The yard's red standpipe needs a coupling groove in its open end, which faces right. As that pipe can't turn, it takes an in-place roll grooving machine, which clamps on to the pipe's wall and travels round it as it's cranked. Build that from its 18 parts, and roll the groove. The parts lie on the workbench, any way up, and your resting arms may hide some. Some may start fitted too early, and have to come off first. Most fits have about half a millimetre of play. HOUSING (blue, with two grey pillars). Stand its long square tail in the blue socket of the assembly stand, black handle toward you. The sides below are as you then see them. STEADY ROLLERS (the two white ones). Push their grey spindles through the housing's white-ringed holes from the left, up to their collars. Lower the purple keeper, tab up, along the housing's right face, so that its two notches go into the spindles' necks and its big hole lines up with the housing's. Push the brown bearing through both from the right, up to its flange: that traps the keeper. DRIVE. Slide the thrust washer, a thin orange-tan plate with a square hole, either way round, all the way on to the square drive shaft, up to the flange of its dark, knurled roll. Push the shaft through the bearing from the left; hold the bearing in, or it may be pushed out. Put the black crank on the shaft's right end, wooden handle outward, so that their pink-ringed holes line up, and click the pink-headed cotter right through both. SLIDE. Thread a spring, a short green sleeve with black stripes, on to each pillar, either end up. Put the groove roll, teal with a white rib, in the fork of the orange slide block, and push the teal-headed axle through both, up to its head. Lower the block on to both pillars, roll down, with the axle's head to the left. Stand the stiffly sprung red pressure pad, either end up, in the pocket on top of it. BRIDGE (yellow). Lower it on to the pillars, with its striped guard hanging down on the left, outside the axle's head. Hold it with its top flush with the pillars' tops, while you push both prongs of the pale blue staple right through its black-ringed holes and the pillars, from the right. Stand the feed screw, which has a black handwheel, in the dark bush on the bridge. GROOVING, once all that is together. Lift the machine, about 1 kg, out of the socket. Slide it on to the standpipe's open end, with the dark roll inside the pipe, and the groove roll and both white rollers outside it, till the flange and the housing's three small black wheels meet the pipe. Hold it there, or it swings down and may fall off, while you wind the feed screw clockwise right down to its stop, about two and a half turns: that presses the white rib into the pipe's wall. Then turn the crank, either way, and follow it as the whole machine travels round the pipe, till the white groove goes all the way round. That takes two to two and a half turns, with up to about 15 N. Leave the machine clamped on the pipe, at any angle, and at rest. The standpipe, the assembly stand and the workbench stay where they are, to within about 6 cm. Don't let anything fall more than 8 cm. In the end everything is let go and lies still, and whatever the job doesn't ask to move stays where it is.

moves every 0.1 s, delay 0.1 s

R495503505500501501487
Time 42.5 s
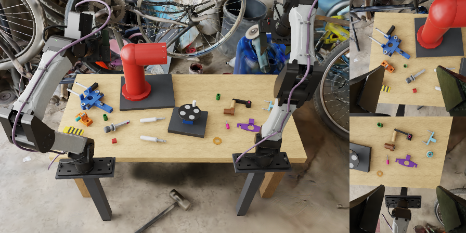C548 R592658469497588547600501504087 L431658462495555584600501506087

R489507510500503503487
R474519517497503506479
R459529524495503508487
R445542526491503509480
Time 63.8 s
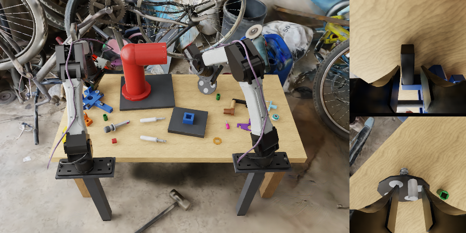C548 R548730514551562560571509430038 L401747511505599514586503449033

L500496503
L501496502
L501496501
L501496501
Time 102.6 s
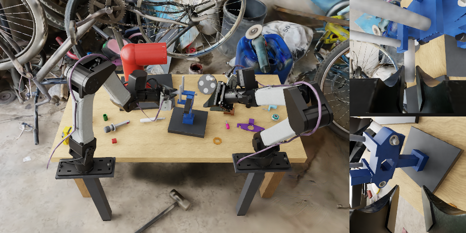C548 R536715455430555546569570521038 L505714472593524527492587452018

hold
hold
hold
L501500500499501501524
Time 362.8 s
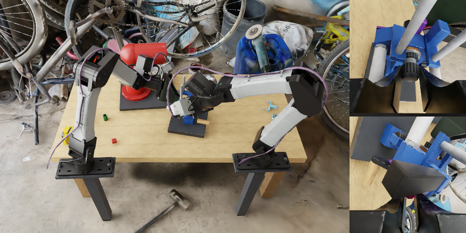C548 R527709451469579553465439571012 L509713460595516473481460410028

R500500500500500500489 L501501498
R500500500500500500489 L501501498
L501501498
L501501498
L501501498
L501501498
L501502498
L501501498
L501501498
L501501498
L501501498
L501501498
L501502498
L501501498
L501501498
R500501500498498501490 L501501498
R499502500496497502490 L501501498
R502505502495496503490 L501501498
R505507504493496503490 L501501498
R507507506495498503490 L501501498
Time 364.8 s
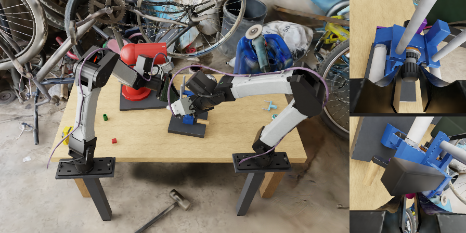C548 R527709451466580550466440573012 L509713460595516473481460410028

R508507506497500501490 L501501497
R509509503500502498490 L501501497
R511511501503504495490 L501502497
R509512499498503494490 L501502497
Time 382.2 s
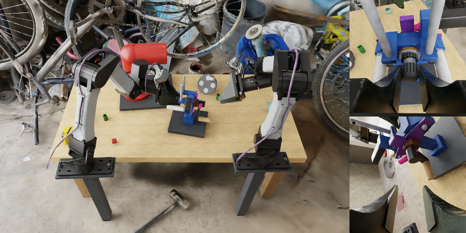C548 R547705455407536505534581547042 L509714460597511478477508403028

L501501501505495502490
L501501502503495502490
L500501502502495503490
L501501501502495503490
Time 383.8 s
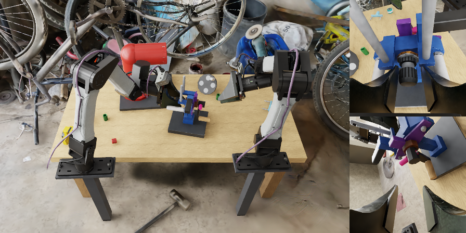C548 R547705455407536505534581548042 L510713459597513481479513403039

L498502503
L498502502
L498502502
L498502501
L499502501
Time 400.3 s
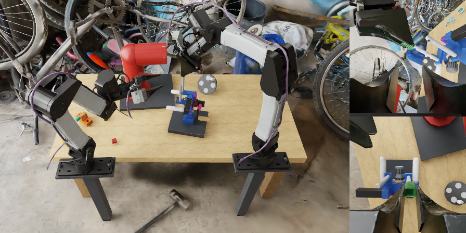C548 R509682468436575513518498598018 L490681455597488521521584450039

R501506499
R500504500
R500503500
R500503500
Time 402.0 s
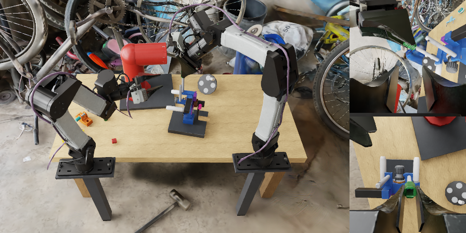C548 R509684468435575513518498598018 L490681455597488521521584450039

R494529508
R495530507
R495529506
R497531505
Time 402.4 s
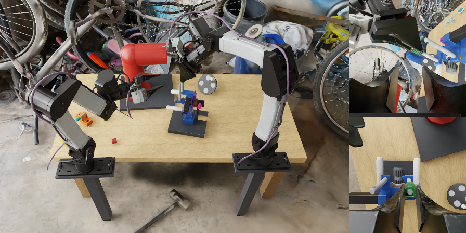C548 R508690468435574515518497598018 L490681455597488521521584450039

R498539504499499498490
R499544502496499496490
R501550501494499494490
R502552500493498492490
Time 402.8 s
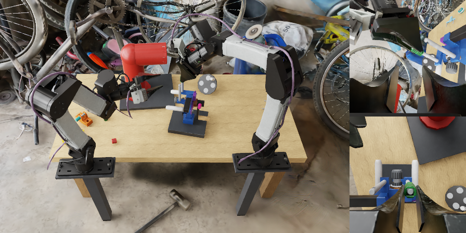C548 R508690468431571518520494598018 L490681455597488521521584450039

R503554498492498491490
R503554498492498490490
R503554498491498490490
R503554498491498490490
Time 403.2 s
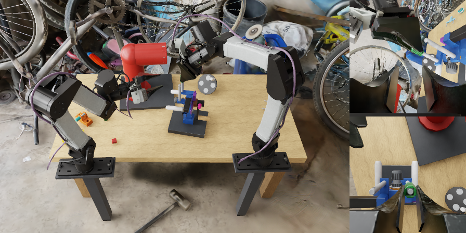C548 R508690468430570518520494598018 L490681455597488521521584450039

R503553498491498490490
R503553498491498490490
R503554498491498489490
R503554498491498489490
R503553498491498490490
R503552497492498490490
R503552498492498490490
R503554498491498489490
R503554498491498489490
R503553498491498489490
R503552498492498490490
R503552498492498489490
R503552498492498489490
R503553498491498489490
R503553498491498489490
R500500500500500500490
R500500500
R500504500
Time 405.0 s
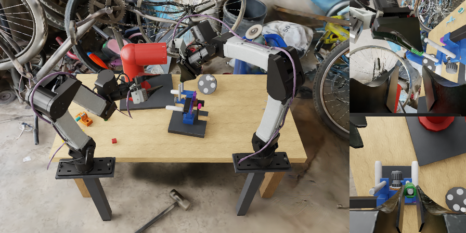C548 R508690468430569518520495598018 L490681455597488521521584450039

R500504501
R500504501
R500504501
R500504501
R500504501
R500504501
R500504501
R503508498497500496490
R506512495495500494490
R506513494492500493490
R507514492489500492490
R506514494488500492490
R505512496489501494490
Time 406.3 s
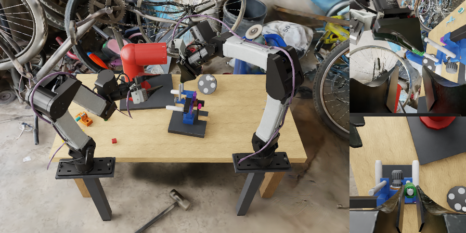C548 R509693468433573515520498598018 L490681455597488521521584450039

R502501500493501498490
R502498502495501500490
R502500502496501499490
R502502501498501499490
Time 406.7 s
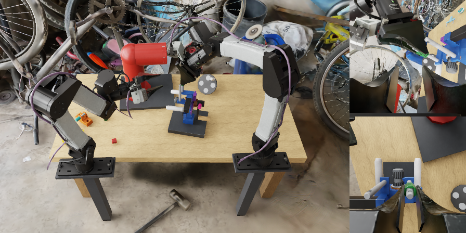C548 R508694468434574514520500598018 L490681455597488521521584450039

R503505500497501498490
R503508499496501497490
R503509500496501497490
R503511500495501497490
R502512502495501499490
R501513503495501500490
R501514502496501501490
R500516502497501501490
R501516501
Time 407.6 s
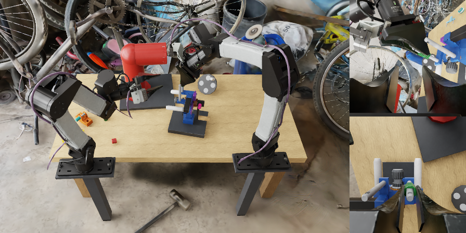C548 R508697468434574514520500598018 L490681455597488521521584450039

R503515501498501499490
R503513500498501498490
R504513499497501497490
R504512499496501497490
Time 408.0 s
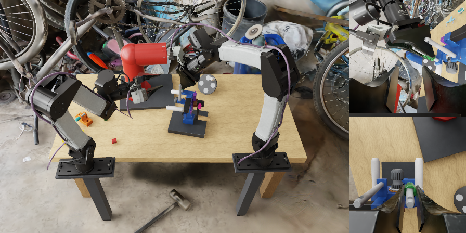C548 R508700468434574514520500598018 L490681455597488521521584450039

R504513500495501497490
R502514501495501499490
R501515502496501500490
R501515502497501501490
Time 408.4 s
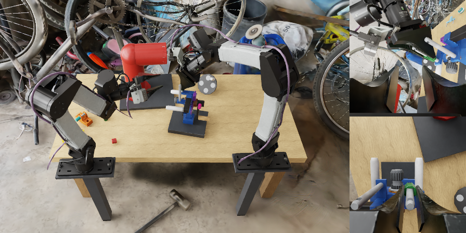C548 R508701468434574514520500598018 L490681455597488521521584450039

R500515502497501501490
R502514501497501500490
R503514500497501499490
R505513498496501497490
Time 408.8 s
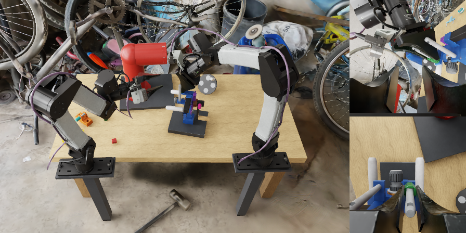C548 R508704468434573514520500598018 L490681455597488521521584450039

R507514496496501495490
R506513497495501496490
R506512498494501496490
R506512498494501497490
R505512499495502497490
R505512498495501497490
R505512498495501497490
R505512499495502497490
R505512499495501497490
R504512498495501497490
R504512498495501497490
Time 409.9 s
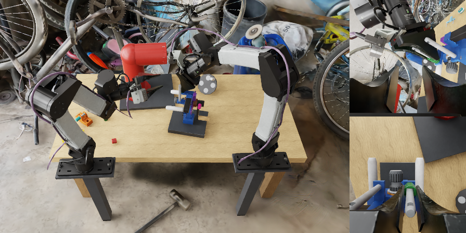C548 R508704468433573514520500598018 L490681455597488521521584450039

R504511498496501497490
R504512498496501497490
R504512498496501497490
R504512498496501497490
R504512498496501497490
R504512498496501497490
R504512498496501497490
R502507500498500498490
R499503502500499499490
R499504501500500499524
R500504501499500499524
R500504501499500499521
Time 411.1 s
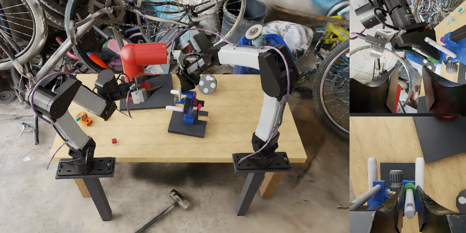C548 R508706468434574513520501598040 L490681455597488521521584450039

R500497501
R500492500
R500492500
R500492500
R500492500
R499492500
R500492500
R500493500
R500493501
R500493500
R499493500
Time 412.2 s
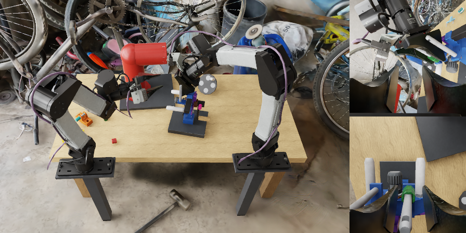C548 R508706468435575512520502598041 L490681455597488521521584450039

R500494500
R500497500
hold
hold
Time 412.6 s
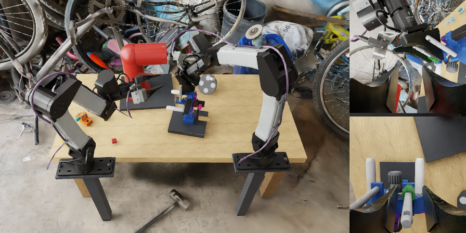C548 R508705468434574513520501598041 L490681455597488521521584450039

hold
L499510504490498502500
L497521508481496503500
L492532513467490504500
L487536518457484504500
L480536518450478503500
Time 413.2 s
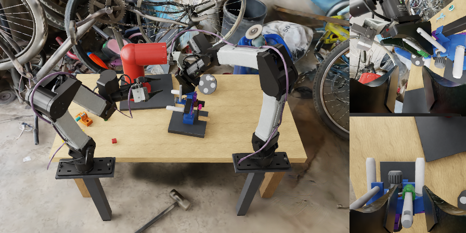C548 R509705468434574513520501598041 L488693456595503530521564427039

L475532518448474501500
L472527517449470499500
L470526515451467498500
L468524511453465498500
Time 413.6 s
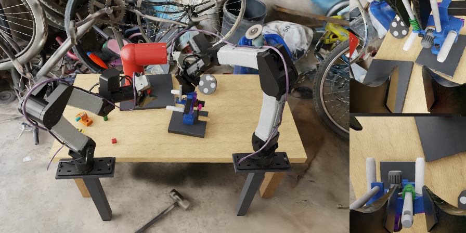C548 R509705468434574513520501598041 L482702459586522546539528413039

L467522509455463498500
L465519508457460497500
L463519505459457497500
L461518503462455498500
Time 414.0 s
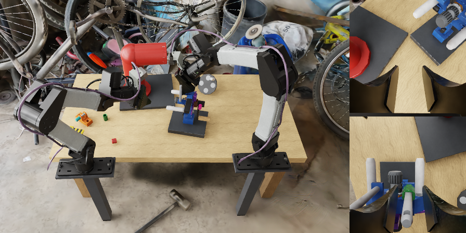C548 R508705468434574513520501598041 L471713459563551559573488432039

L460516503465453499500
L459513503469450500500
L458513503471448501500
L455515501474446504500
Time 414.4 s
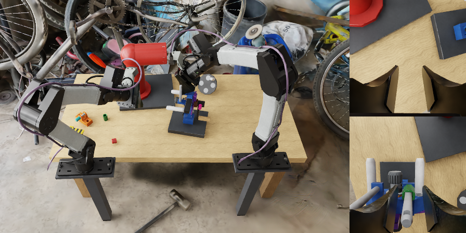C548 R508705468434574513520501598041 L462718459539569561592474471039

L453517499476445506500
L449514497481443509500
L447512497485442511500
L445508497491442515500
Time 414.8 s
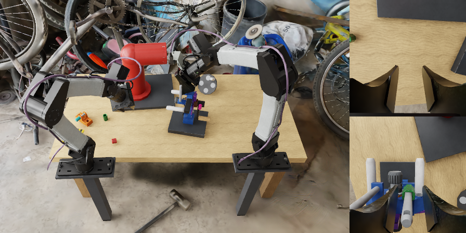C548 R508705468434574513520501598041 L450724458502585553595481526039

L444505498496443518500
L448501503502448519500
L453497507507453520500
L462500513509464517500
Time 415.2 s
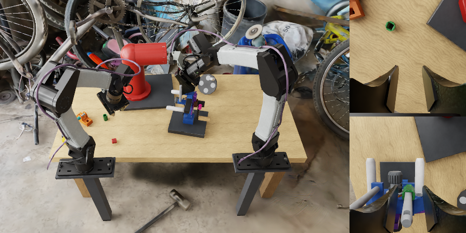C548 R508705468434574513520501598041 L438728459465584540571497570039

L469503516510474514500
L476505511506485510500
L481505507503492507500
L487501506503496505500
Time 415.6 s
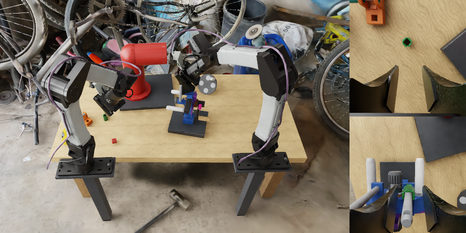C548 R508705468434574513520501598041 L431732461450579535557500582039

L491499505502498504500
L492498503502498504500
L491498501501499505500
L491498501501499505500
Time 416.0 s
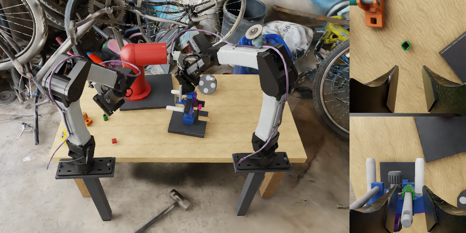C548 R508705468434574513520501598041 L431732462450579536556499583039

L491499501501499505500
L492499500500499504500
L495500499
L497500499
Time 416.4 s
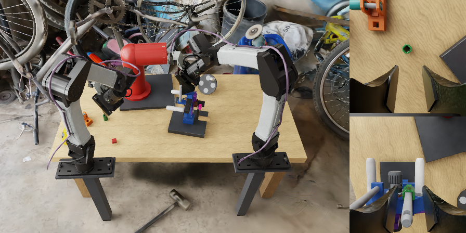C548 R508705468434574513520501598041 L429731462447577536556499583039

hold
hold
hold
hold
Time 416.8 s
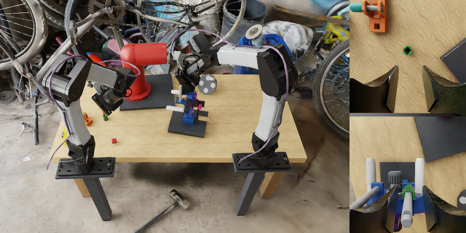C548 R508705468434574513520501598041 L429731462446576536555500583039

L500504505501501499500
L499507511502503499500
L495516514503503499500
L493523515503503499500
L493524512502503499500
L495521510501503499500
